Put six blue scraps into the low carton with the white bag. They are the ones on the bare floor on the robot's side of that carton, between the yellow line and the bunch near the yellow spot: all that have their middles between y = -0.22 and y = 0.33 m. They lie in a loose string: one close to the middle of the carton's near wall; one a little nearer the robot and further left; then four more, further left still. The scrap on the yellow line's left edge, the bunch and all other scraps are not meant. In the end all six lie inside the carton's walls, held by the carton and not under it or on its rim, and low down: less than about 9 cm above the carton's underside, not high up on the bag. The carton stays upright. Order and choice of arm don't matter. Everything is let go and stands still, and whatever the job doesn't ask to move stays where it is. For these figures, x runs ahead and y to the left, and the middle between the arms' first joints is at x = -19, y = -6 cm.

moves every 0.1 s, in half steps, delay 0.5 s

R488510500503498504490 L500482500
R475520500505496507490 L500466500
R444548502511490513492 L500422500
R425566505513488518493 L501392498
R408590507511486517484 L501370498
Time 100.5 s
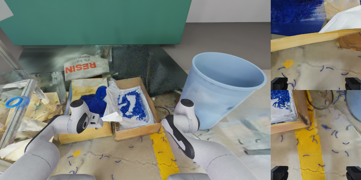C545 R574696351500600502600500502079e576612234 L423697349498600498600502500079e423612234

R405596512508484515500 L501370498
R403602511506486510486 L500378500
R406602506503488506500 L500378500
R413604492504492502486 L500398500
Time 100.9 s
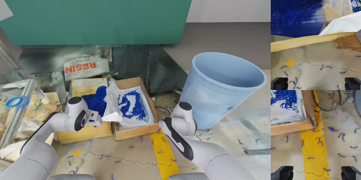C545 R566702351493600507600507507058e577611236 L422687349498600499600502500078e423613232

R416604484505494498494 L501418503
R421608478510498494495 L501452503
R425612479513502489506 L501468503
R438606496517508486500 L500488500
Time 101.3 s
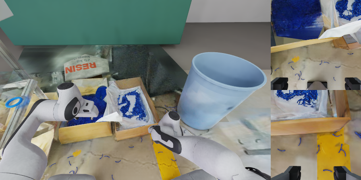C545 R547722352483598510597515518040e578607254 L422660349498600499600502500078e423614230

R449598511518510487500
R471566520516508491500
R486540522511508492500
R499510515504504497500
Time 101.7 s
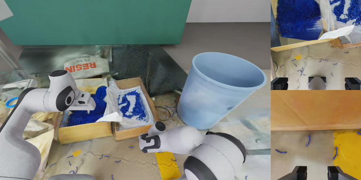C545 R530744348485598514597511522028e565608279 L422644349498600499600502500078e423612232

R497500505
hold
hold
hold
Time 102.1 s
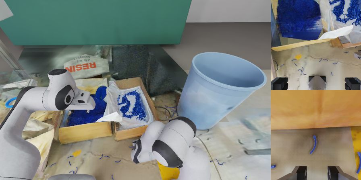C545 R521762349495596526599501517028e544618299 L422643349498600498600502500078e423612233

hold
R495516513
R492532527
R490548543
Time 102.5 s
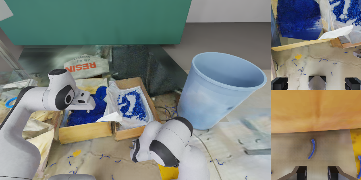C545 R521762351496596527599500516028e542620300 L423644349498600498600502500078e423612233

R490550547
R490536531
R492526519
R497516505
R499512502
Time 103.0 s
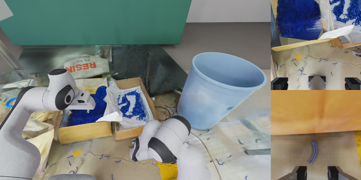C545 R520766354496596526599500516028e540622303 L422644349498600498600502500078e423612233

R499512502
R499512502
R499510502
R499510502
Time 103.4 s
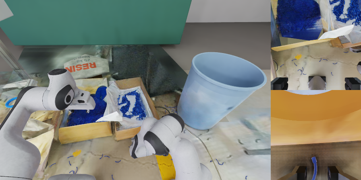C545 R519773359496596526599500516028e538629311 L422644349498600498600502500078e423612233

R499510502
R499510502
R499510502
R499510502
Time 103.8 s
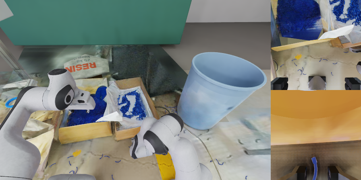C545 R519774359496596527599500516028e538630312 L422644349498600498600502500078e423612233

R499510502
R499510502
R499510502
R499510502
R499510502
R499510502
R499510502
R499508502500500500493
R499504502500500500493
R499504502500500500488
R497498501
R499498502500500500491
hold
R502500501500500500491
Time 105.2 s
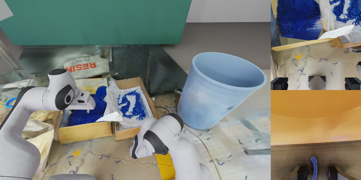C545 R519774359496596527599500516021e538630312 L422644349498600498600502500078e423612233

R502500501501500498495
R502490496
R501478494
R502464488
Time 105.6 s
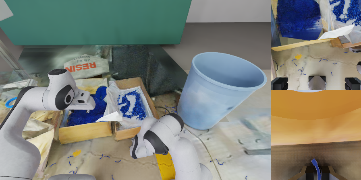C545 R519774359495596527599500516007e538630312 L422644349498600498600502500078e423612233

R504458489
R504476493
R500494496
R504506502
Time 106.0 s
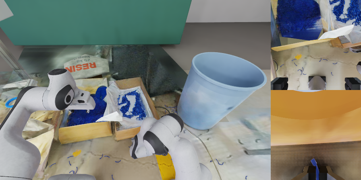C545 R519772359496596527599499516004e538629310 L422644349498600498600502500078e423612233

R503502504
hold
hold
hold
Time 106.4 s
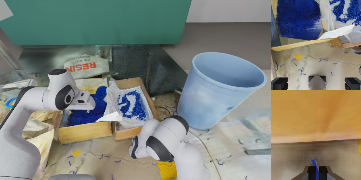C545 R519766357496596527599500517004e539623304 L422644349498600498600502500078e423612233

hold
R497486494498498504496
R492472486496498507496
R476434464491494513496
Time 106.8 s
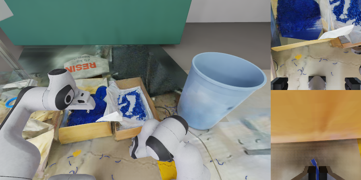C545 R519766357496596527599499516004e540623304 L422644349498600498600502500078e423612233

R464408449487490516496
R451384439483486518496
R450378441483486518496
R453372461485486515496
R459368475486484513496
R471372516488484509496
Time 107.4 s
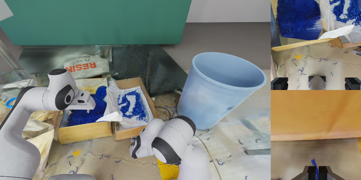C545 R516758353489597523598506520004e547617298 L422644349498600498600502500078e423612233

R477374547488482509496
R491410591489482503496
R499438611490482501496
R503492632493482501496
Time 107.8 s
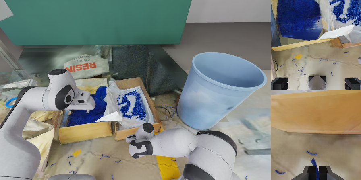C545 R505732344475596511594520529004e566606275 L422644349498600498600502500078e423612233

R502524635494482499496
R503556629495482497496
R499566623496482495496
R501580612499482493496
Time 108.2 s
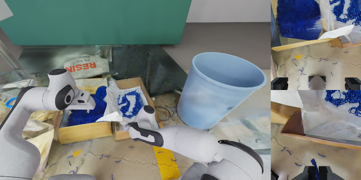C545 R501708356469595501588528539004e574606270 L422644349498600498600502500078e423612233

R502590608500482491496
R504600598502484488496
R501602594503486486496
R501608585505486482496
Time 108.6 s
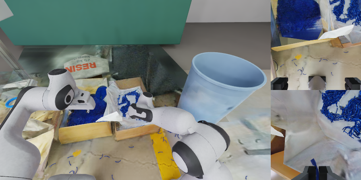C545 R503715383471596494582528549004e561611291 L422644349498600498600502500078e423612233

R502614581509486480496
R501612564510490478496
R500606550511492479496
R496570528509494484496
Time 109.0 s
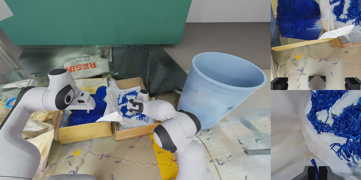C545 R504735405479597492578521559004e549625313 L422644349498600498600502500078e423612233

R500540513506496489496
R503510504502500496524
R501502503501502498524
R498504499500500500521
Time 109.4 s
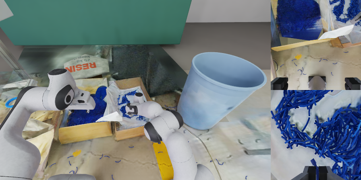C545 R505760420494600497574507567004e541643327 L422644349498600498600502500078e423612233

hold
hold
hold
hold
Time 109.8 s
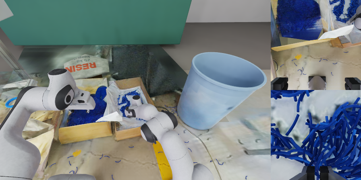C545 R505768422500600500573500569017e537651330 L422644349498600498600502500078e423612233

R498484495
R499468490498498504500
R500432466498496508500
R504410447496496511500
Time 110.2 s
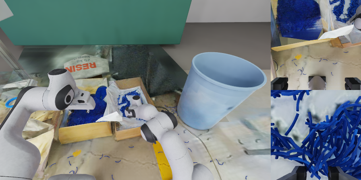C545 R505768422500600500572500569029e537650329 L422644349498600498600502500078e423612233

R506392426498496512500
R505390416500496512500
R504394409503498511500
R504398404506498510500
R504406397507498508505
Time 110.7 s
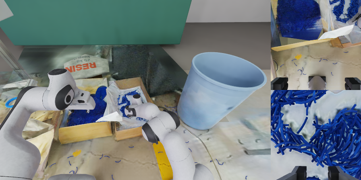C545 R504759419497600499571503570029e540643326 L422644349498600498600502500078e423612233

R504412393506500506505
R504428384507502504508
R503438377510502503506
R502466367510500503507
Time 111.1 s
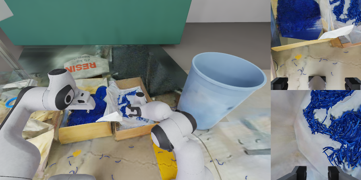C545 R505736403488599500569508572029e549623310 L422644349498600498600502500078e423612233

R500482361508502502505
R498524369509502500507
R496550377510502499505
R495592401507502499500
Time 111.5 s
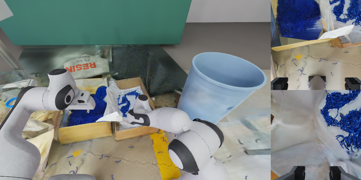C545 R505718380484599505569508572034e562610289 L422644349498600498600502500078e423612233

R492608423507502499500
R487626449
R480632462504502497500
R476622485
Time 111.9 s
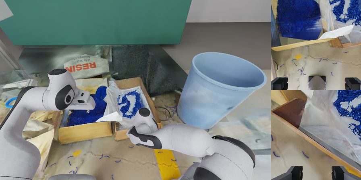C545 R504717353483598511569504572040e572605271 L422644349498600498600502500078e423612233

R476612498
R479576509499500497500
R481544510
R492508511
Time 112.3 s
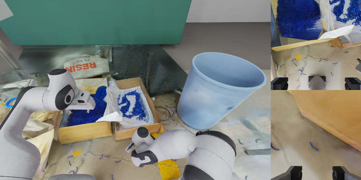C545 R502740337484598515570501572041e562608278 L422644349498600498600502500078e423612233

hold
R502502496
hold
hold
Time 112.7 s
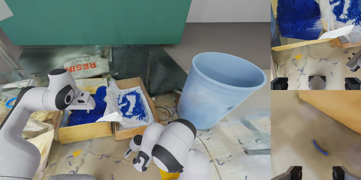C545 R498761336485598515570500572041e543617295 L422644349498600498600502500078e423612233

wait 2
R491518509
R481534519
R471552528
R470552529
R480538521
R488528514
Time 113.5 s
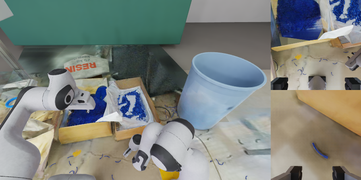C545 R497762337486598514570500571041e541619297 L422644349498600498600502500078e423612233

R497516505500500500493
R499512502500500500493
R499506502500500500489
R498502499
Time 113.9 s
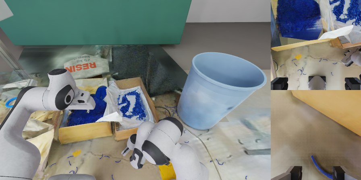C545 R492771342486598514570500571041e534626302 L422644349498600498600502500078e423612233

R497504501500498500490
R498504499500498500495
R497504501500500500489
R500502500
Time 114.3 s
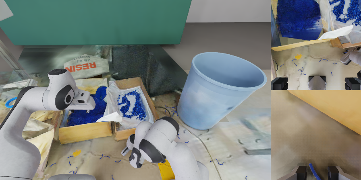C545 R491774343486598514570500571030e531629305 L422644349498600498600502500078e423612233

R500504500500500500491
hold
R500504500500500500490
hold
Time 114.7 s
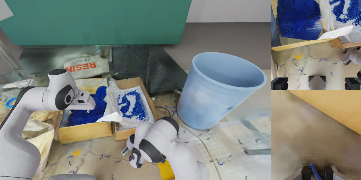C545 R491774343485598514570500572017e531629305 L422644349498600498600502500078e423612233

hold
hold
hold
R501492498
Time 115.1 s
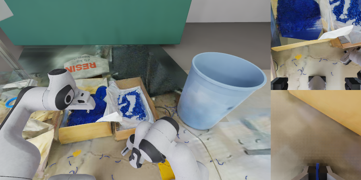C545 R491774343485598515570500571004e531629305 L422644349498600498600502500078e423612233

R501480498
R502462496
R505448496
R506466497
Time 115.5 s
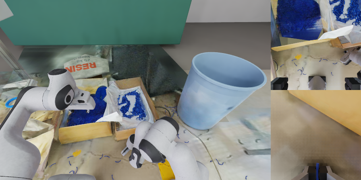C545 R491774343485598515570500571004e532629304 L422644349498600498600502500078e423612233

R505488498
hold
hold
R499494502
R500494500
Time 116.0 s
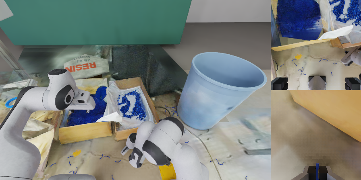C545 R491768342486598515570500571004e535625302 L422644349498600498600502500078e423612233

R500496500
hold
hold
hold
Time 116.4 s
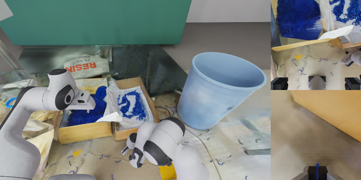C545 R492768342486598514570500571004e536624301 L422644349498600498600502500078e423612233

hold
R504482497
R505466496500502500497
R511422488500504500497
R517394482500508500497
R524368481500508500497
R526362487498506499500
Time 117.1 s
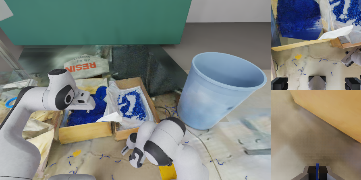C545 R491767342485598515570500572004e537622300 L422644349498600498600502500078e423612233

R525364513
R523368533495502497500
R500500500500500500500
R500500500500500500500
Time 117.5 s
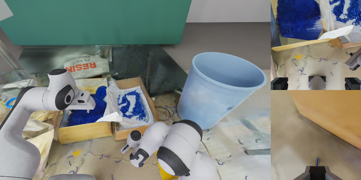C545 R494750340485598516572500569000e550613289 L422644349498600498600502500078e423612233

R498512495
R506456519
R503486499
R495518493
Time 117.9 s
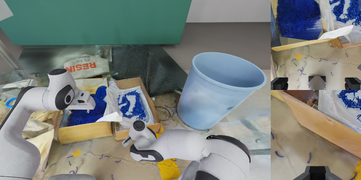C545 R499723343486598515574500567000e572605271 L422644349498600498600502500078e423612233

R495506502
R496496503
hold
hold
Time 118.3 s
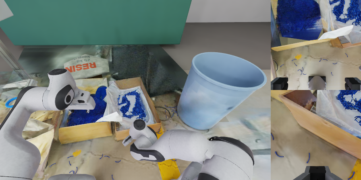C545 R499723343486598516574500567000e573605270 L422644349498600498600502500078e423612233

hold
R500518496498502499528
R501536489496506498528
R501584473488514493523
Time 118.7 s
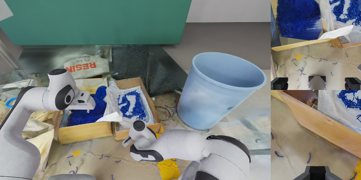C545 R499724343486598515574500567000e572605271 L422644349498600498600502500078e423612233

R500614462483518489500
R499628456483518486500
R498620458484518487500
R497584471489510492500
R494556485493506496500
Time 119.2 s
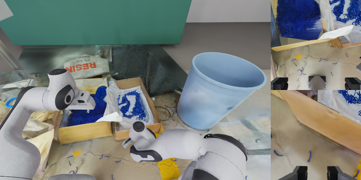C545 R499729341489599513577501564028e568606274 L422644349498600498600502500078e423612233

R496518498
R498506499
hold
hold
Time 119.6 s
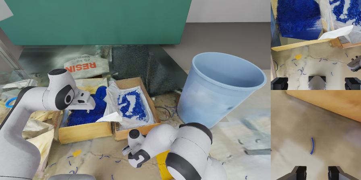C545 R501754331499600501584500554029e552611287 L422644349498600498600502500078e423612233

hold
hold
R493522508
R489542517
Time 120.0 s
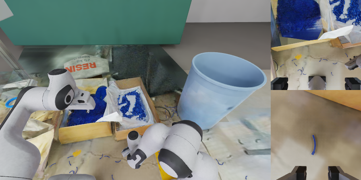C545 R500759330501600499585500553029e547614291 L422644349498600498600502500078e423612233

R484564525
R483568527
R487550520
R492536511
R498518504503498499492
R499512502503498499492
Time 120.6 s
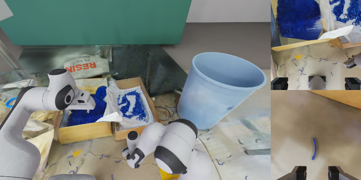C545 R499764332500600499585500552029e543617295 L422644349498600498600502500078e423612233

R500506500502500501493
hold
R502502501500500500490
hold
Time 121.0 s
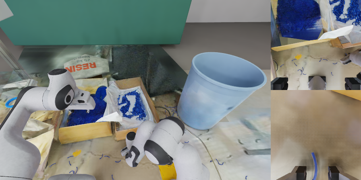C545 R496773335500600499585500553025e536624302 L422644349498600498600502500078e423612233

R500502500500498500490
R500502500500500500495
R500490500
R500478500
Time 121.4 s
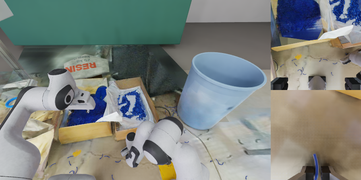C545 R496774336500600500585500553010e535625302 L422644349498600498600502500078e423612233

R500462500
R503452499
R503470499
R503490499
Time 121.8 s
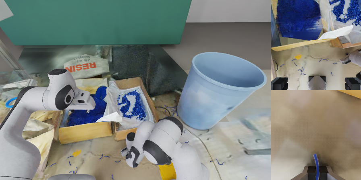C545 R496774335500600500585500553005e535625302 L422644349498600498600502500078e423612233

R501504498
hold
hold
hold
